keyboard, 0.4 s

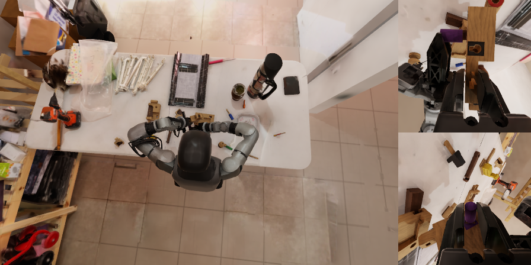R -52 954 230, -85 52 4, -51 -81 -30, 16. L -52 899 263, 49 80 33, -29 -21 93, 14. Camera 1044, -1 98 21, 100 1 0

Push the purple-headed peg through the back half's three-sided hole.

R> a2 r1 w4 x15 L> d1 f1 s4 x14
